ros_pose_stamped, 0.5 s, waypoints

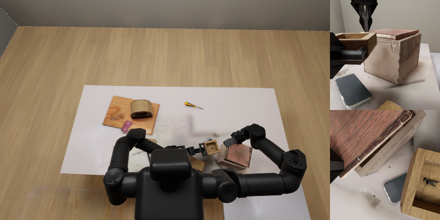R 295 -467 160, 0 0 -100, 88 47 0, 0. L 232 -238 139, 21 -92 -34, -8 33 -94, 14. Camera 6 3 1375, 40 2 -92, 1 -100 -2
right_pose: {position: {x: 0.2947, y: -0.4668, z: 0.1602}, orientation: {x: 0.513, y: 0.858, z: -0.001, w: 0.001}}
right_gripper: {position: 0.0000}
left_pose: {position: {x: 0.2316, y: -0.2384, z: 0.1393}, orientation: {x: -0.094, y: 0.813, z: -0.571, w: 0.062}}
left_gripper: {position: 0.0138}

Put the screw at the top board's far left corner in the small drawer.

right_pose: {position: {x: 0.2874, y: -0.4607, z: 0.1610}, orientation: {x: 0.512, y: 0.859, z: 0.000, w: -0.002}}
left_pose: {position: {x: 0.2316, y: -0.2383, z: 0.1393}, orientation: {x: -0.094, y: 0.813, z: -0.571, w: 0.062}}
left_gripper: {position: 0.0000}
